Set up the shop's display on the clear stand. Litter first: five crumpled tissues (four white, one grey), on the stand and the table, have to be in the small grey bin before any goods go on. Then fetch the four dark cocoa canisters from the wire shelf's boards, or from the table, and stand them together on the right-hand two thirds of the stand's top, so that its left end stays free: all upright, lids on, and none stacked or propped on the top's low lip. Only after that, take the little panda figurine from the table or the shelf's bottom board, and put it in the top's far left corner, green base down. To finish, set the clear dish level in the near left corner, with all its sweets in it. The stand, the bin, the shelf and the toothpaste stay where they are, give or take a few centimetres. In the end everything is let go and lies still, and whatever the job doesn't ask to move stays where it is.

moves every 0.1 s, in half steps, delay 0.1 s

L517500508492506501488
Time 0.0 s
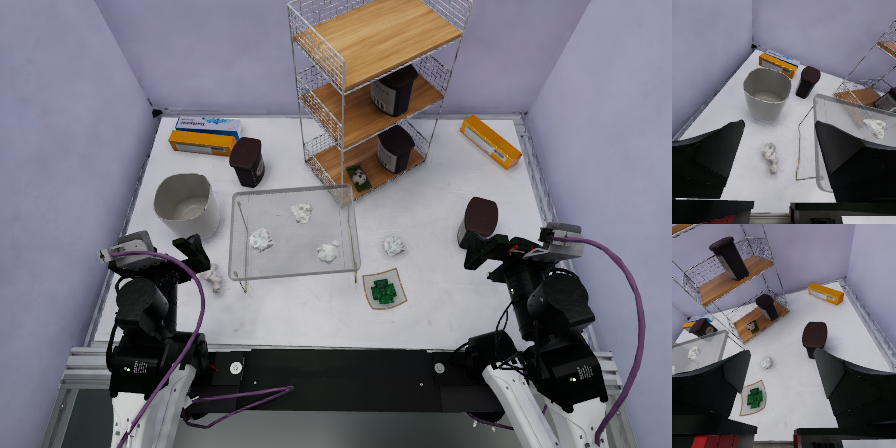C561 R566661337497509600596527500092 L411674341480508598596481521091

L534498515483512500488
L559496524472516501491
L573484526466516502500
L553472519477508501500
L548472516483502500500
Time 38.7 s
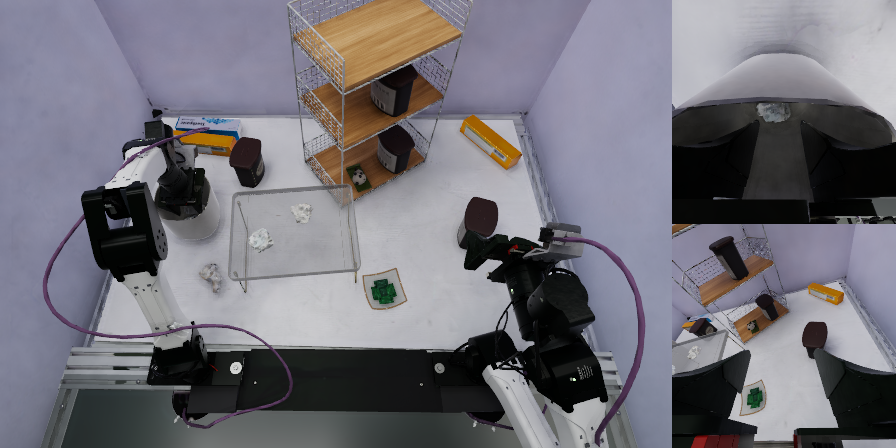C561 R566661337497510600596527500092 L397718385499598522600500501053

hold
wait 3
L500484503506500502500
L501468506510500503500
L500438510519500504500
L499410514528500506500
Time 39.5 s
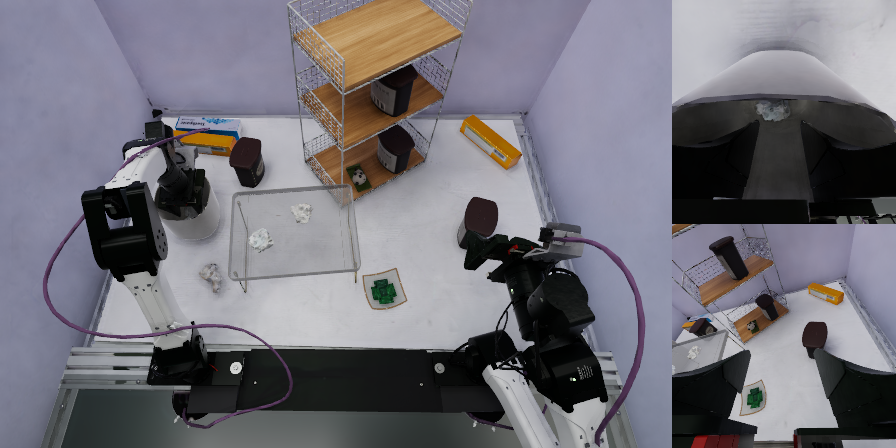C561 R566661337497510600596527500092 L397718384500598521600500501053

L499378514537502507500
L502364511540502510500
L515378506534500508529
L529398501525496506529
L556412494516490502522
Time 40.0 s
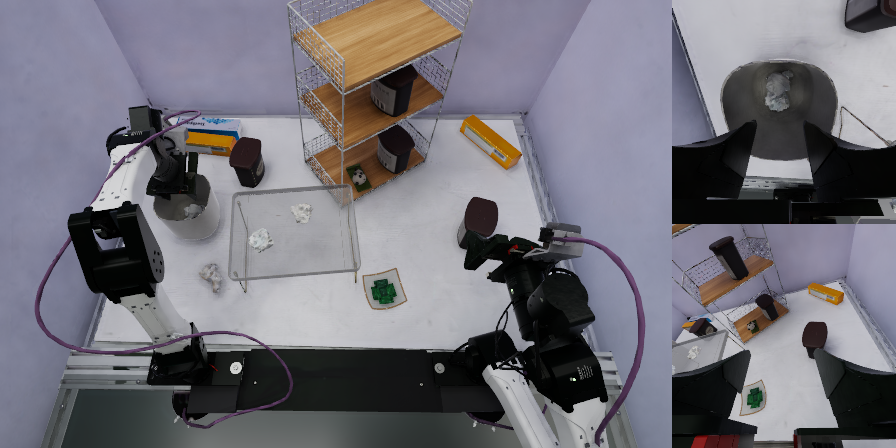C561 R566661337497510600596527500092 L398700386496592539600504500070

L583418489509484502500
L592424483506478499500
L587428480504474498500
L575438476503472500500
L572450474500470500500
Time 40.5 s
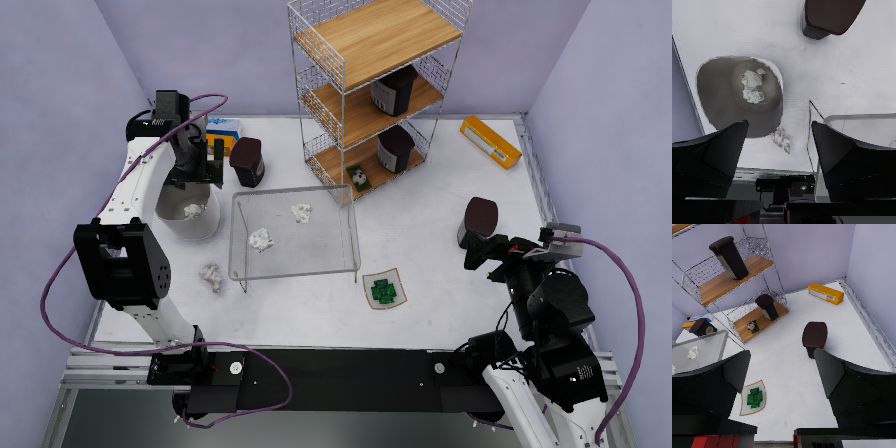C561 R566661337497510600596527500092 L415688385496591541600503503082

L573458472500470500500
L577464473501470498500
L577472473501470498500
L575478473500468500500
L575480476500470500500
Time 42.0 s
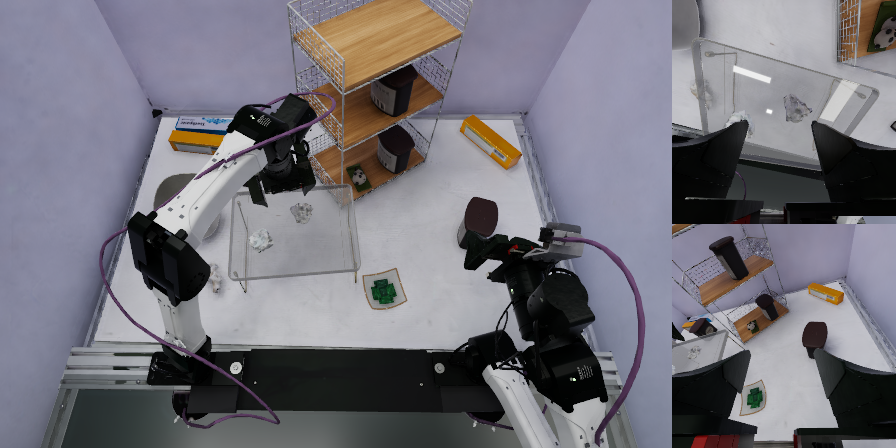C561 R566661337497510600596527500092 L464681371489594533594499534082

L522500494504484505500
L518502493504486505500
L511500496504488505500
L506500499504488505500
L506498499505490506500
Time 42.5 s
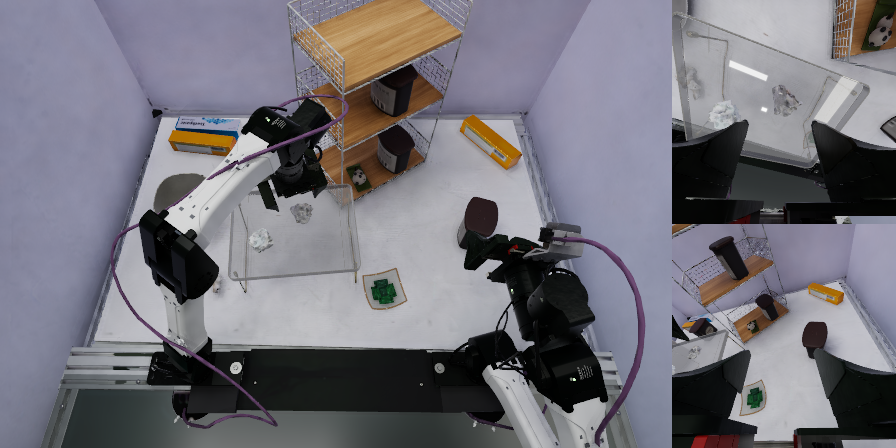C561 R566661337497510600596527500092 L470681369488594532592499539082

L507500500505490506500
L506500499504490508500
L502500501504492505500
L495498504504492505500
L489500504504494508500
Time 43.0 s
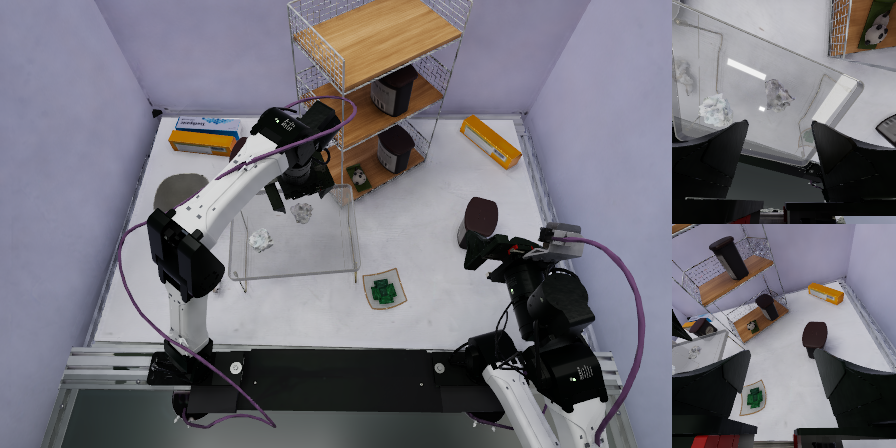C561 R566661337497510600596527500092 L473681368487594532591498541082

L489498504504494508500
L488498506505496506500
L491498506505496506500
L492500504504496505500
L493500502
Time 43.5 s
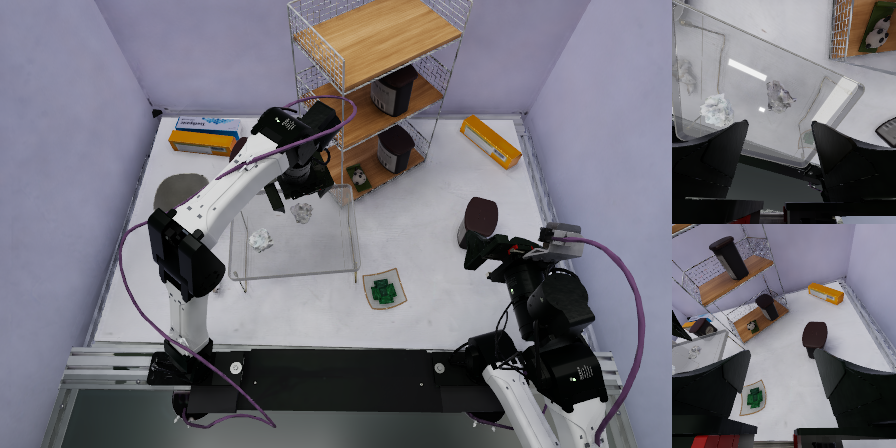C561 R566661337497510600596527500092 L472681369485593533590499543082

L494500501
hold
hold
hold
hold
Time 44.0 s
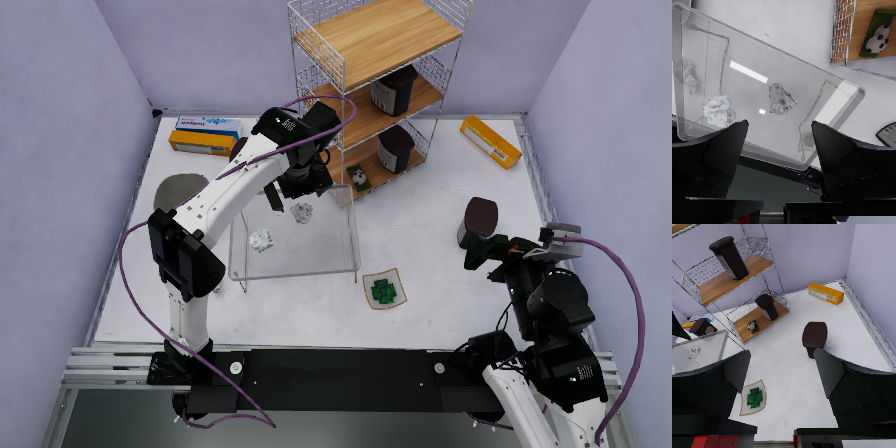C561 R566661337497510600596527500092 L472681369483593534590500544082

L501520506
L502538511
L502556514
L504560515
L507550518
L509536519506502495500
L508526516506502495500
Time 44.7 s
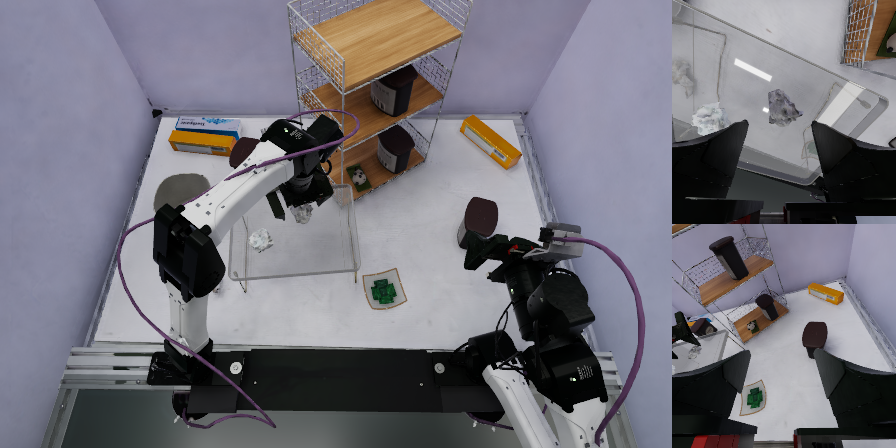C561 R566661337497510600596527500092 L471690369481593530590504544082

L506522512506502495500
L503518510504502495500
L502516507504502495500
L502508507504502495500
L501508506504502495500
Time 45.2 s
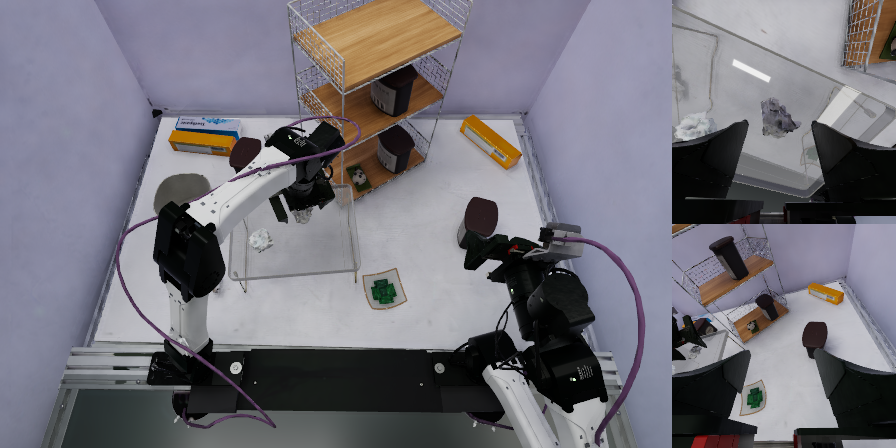C561 R566661337497510600596527500092 L472695370481593531590503544082

L501508506
L500510503
L499512502
L499510502501502498494
L499510502501502498494
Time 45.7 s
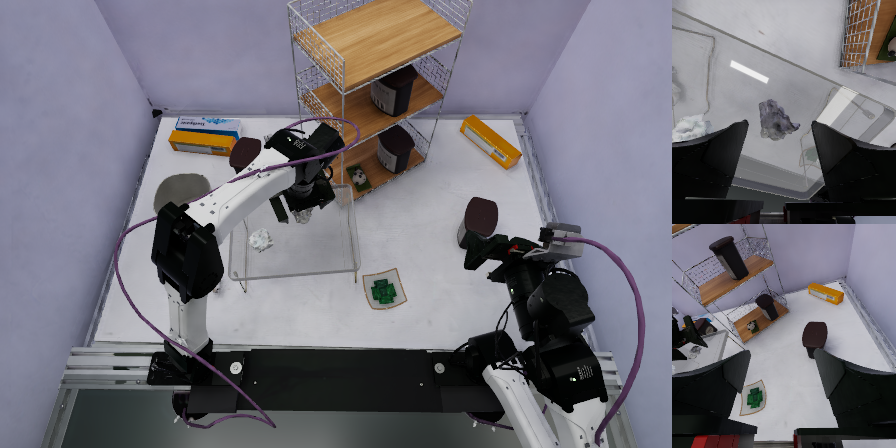C561 R566661337497510600596527500092 L472696371482593532590502544082

L499510502500502500488
L496510499500502500488
L496510499497502500488
L495510496497502500488
L497510498497502500488
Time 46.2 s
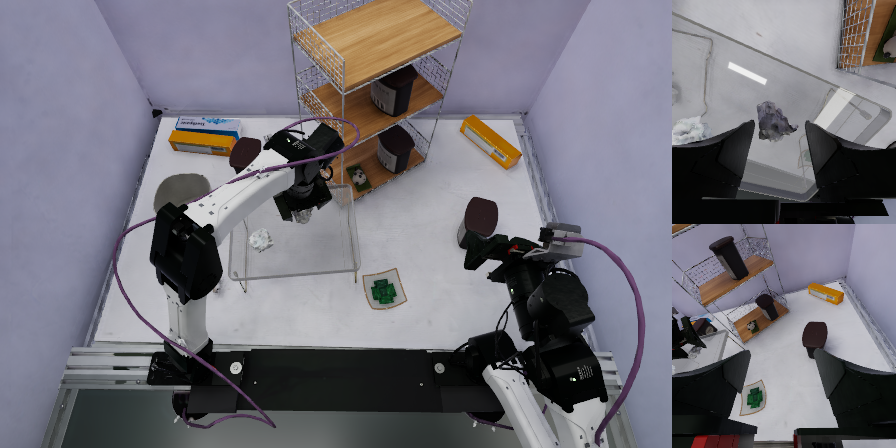C561 R566661337497510600596527500092 L473696371483593534590500544065

L497510498497502500488
L497508498497500500488
L498508499497500500488
L500508497497500500488
L500506497496500499488
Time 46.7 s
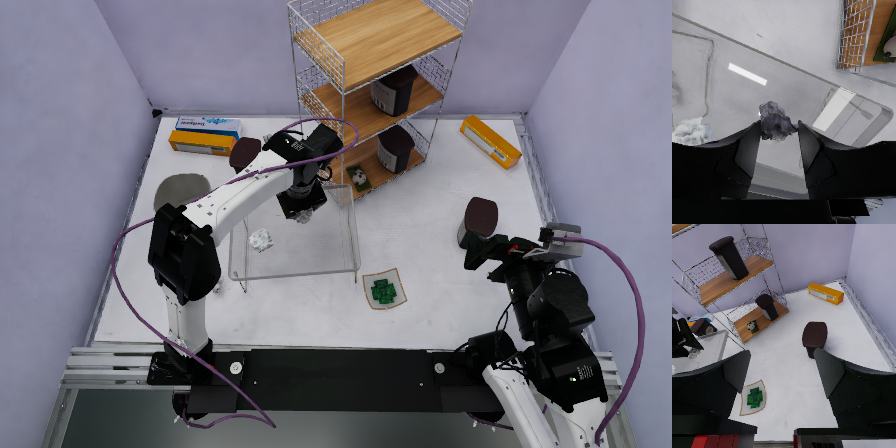C561 R566661337497510600596527500092 L472696371484592535590500543044

L500506497496500499488
L500506497496500499494
L500506497497500500494
L500506497497500500494
L500506497497500500504
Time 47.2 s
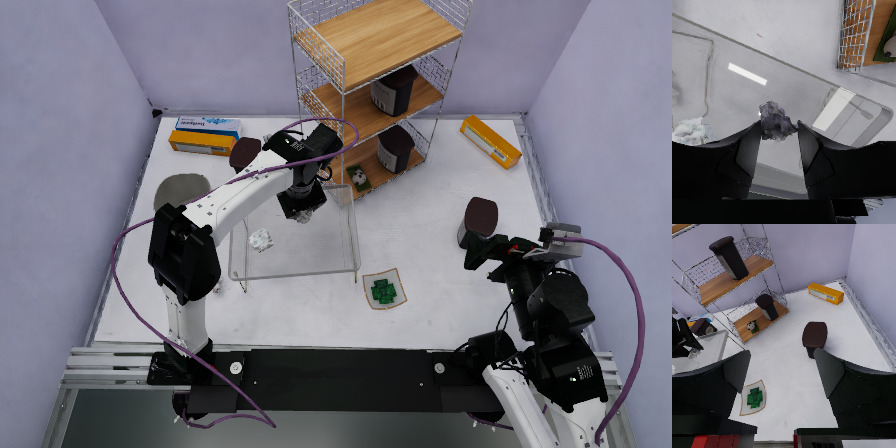C561 R566661337497510600596527500092 L472696371484592535590500543044

L500506497
L500506497
L500506497
L500506497
L500506497
L500506497
L500506497
L500506497
L500506497
L500506497
L500506497
L500488497
L500470497
L488454499
L478438503500502500500
L456428509504506498500
L436424512507508498500
L446430510508508496500
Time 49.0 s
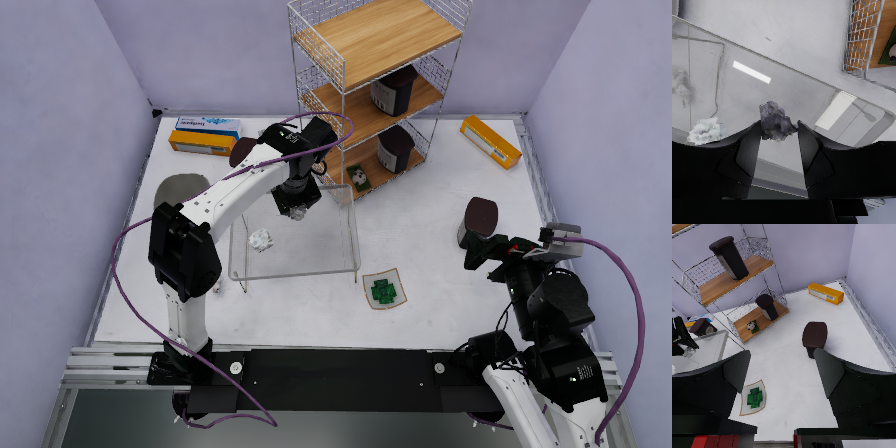C561 R566661337497510600596527500092 L468694372481593531590503543044

L440434510511510496500
L434446508511512496500
L434460508510514497500
L425460517512512497500
L429452525516514495500
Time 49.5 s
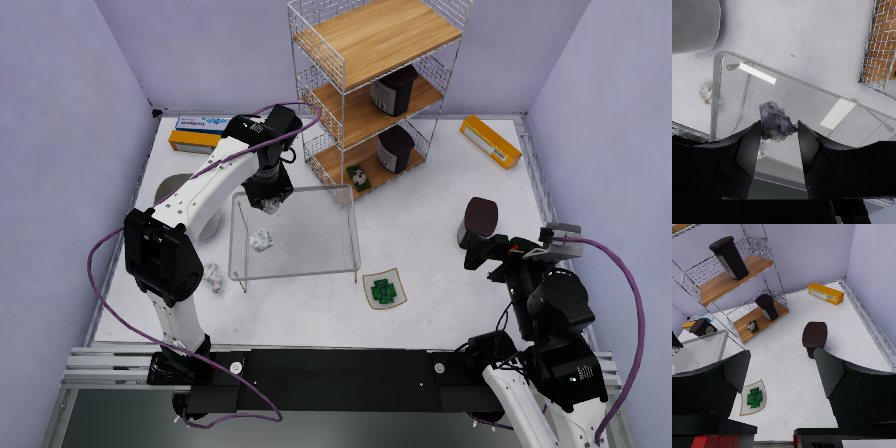C561 R566661337497510600596527500092 L454689373481593531591505542044

L430446528519516494500
L423446530519516494500
L423448530521516495500
L426450530520516497500
L427460531520518497500
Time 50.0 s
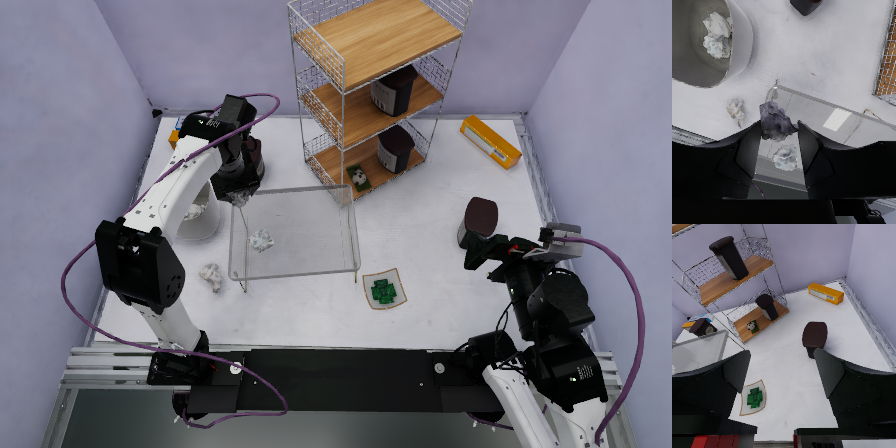C561 R566661337497510600596527500092 L435687377482593533592504539044

L428468534520518497500
L431476533520518497500
L431478536521518498500
L431478539524518498500
L430478540524518498500
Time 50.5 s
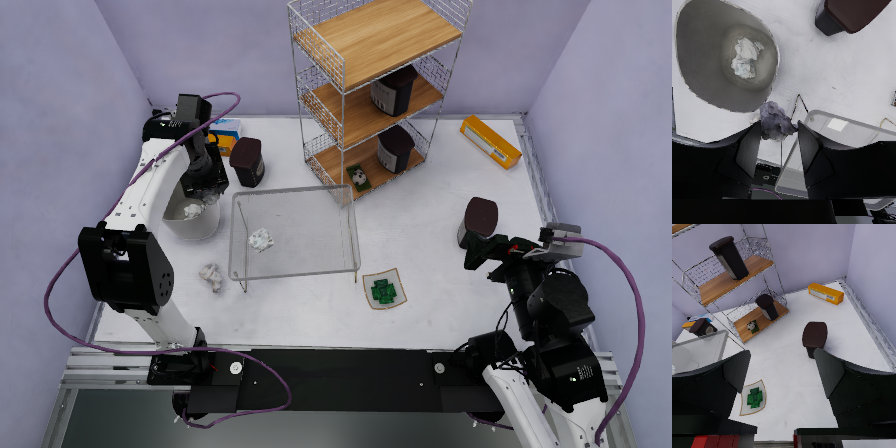C561 R566661337497510600596527500092 L418689379484592535594503535044

L427478541524518498500
L426480542524518501500
L444480538523516499500
L455490537517516500500
L464500535513514500500
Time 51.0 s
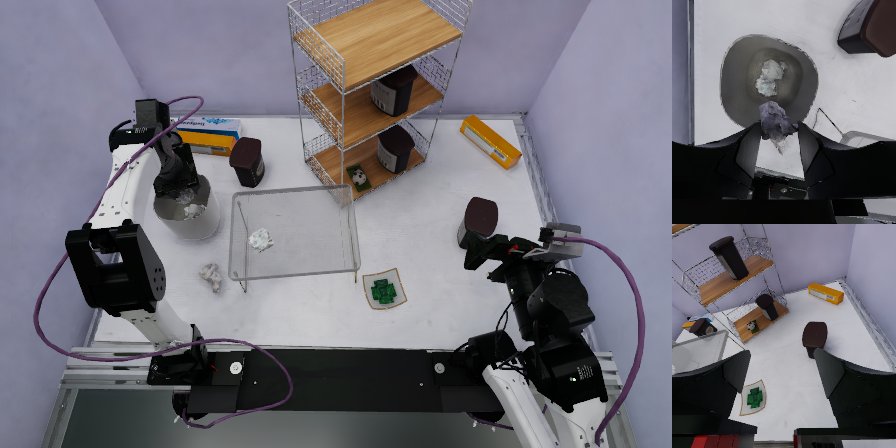C561 R566661337497510600596527500092 L402692382486591539595501531044

L478526533502512497500
L487554530494510495500
L498560526489508494500
L503554522490506493500
L505524521
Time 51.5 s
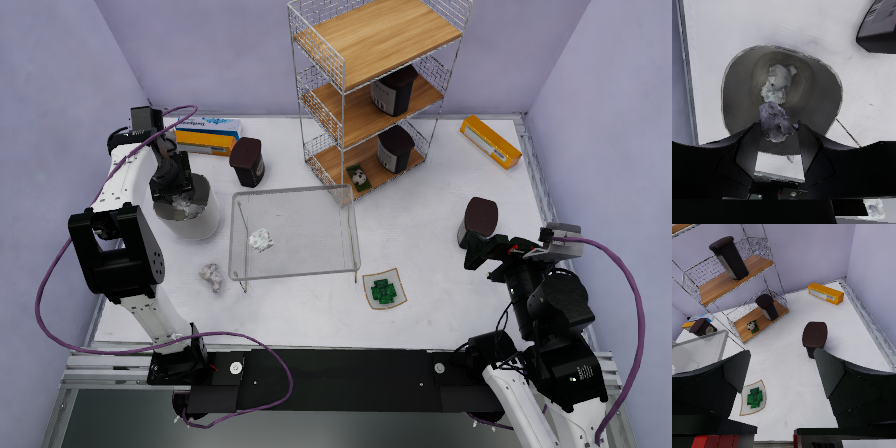C561 R566661337497510600596527500092 L398703383490594532596501527044

L503498522507502498500
L503482522511502498500
L502478524513502500500
L503478522513502500500
L503478522512502501500
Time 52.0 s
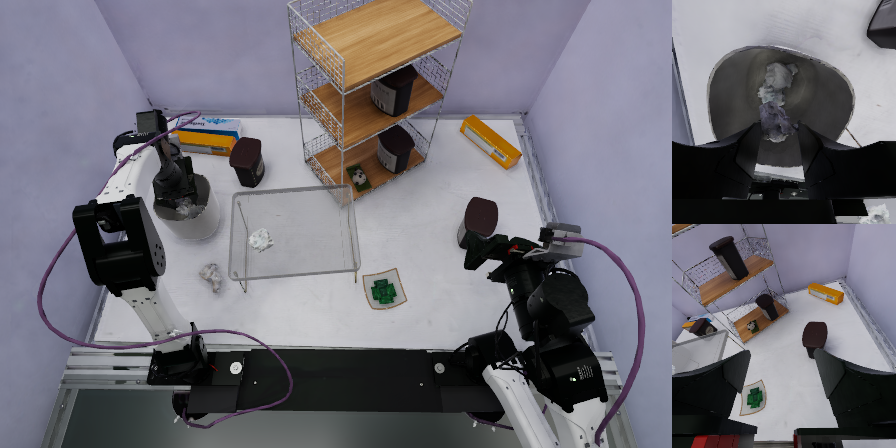C561 R566661337497510600596527500092 L398707384491595529596501527044

L503490520507502500500
L502504514501502498500
L503518510497502498500
L502530507492500497500
L501526506492500497500
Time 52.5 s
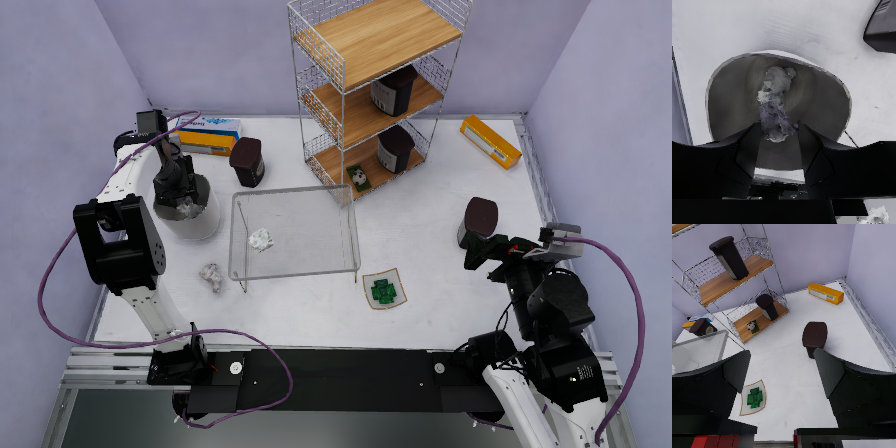C561 R566661337497510600596527500092 L398707385492595530596500526044

L501526506494500498500
L501520506494500498500
L501518506
L501518506494500498500
L501516506
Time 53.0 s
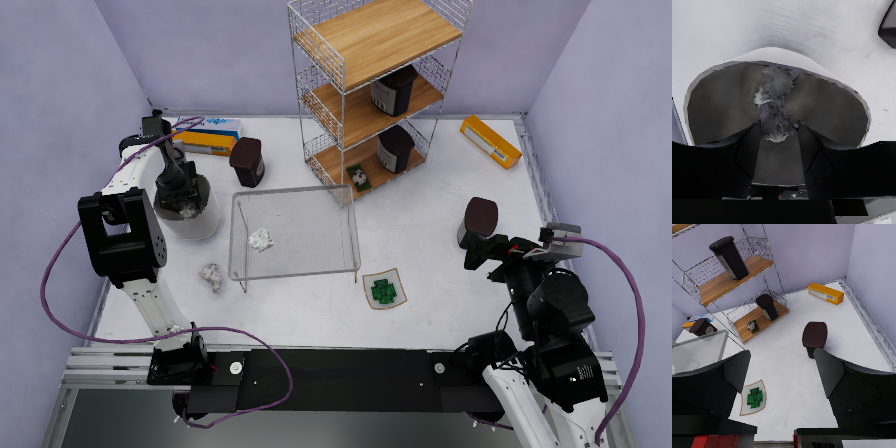C561 R566661337497510600596527500092 L398713384493597525596500526044

L502516504496500499500
L500516503496500499500
L500512503
L502510504
L501504506
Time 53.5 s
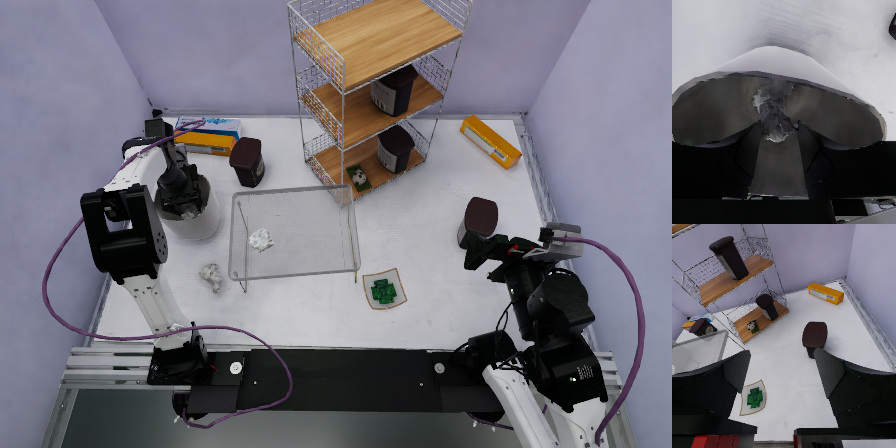C561 R566661337497510600596527500092 L398716384494597522596500527044

L501502506497500500514
L502502504497500500511
L502500504498500499508
L502496504
L501492506
